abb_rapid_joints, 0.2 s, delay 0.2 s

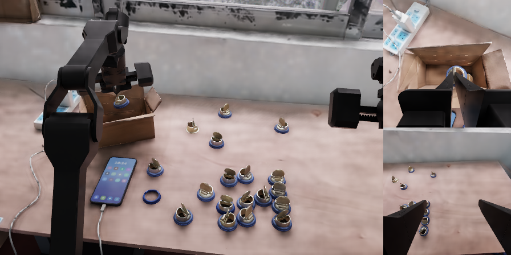R joints 0 69 75 -45 0 -1, 350 -230 279, 77 0 -64, 0 -100 1, 85. L joints 8 132 132 -59 -10 -16, 551 340 156, 47 24 -85, 45 -89 0, 1. Camera -197 -1 623, 79 14 -59, 18 -98 0
T_ROB_R: MoveAbsJ [-0.4,69.5,74.9,-45.3,-0.3,-0.5], vmax, fine, tool0;
T_ROB_R: g_MoveTo 85.4;
T_ROB_L: MoveAbsJ [8.4,131.8,131.9,-59.5,-9.6,-15.9], vmax, fine, tool0;
T_ROB_L: g_MoveTo 0.9;

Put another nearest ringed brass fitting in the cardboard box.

T_ROB_L: MoveAbsJ [9.0,134.8,132.5,-60.5,-8.2,-16.4], vmax, fine, tool0;
T_ROB_L: g_MoveTo 0.0;
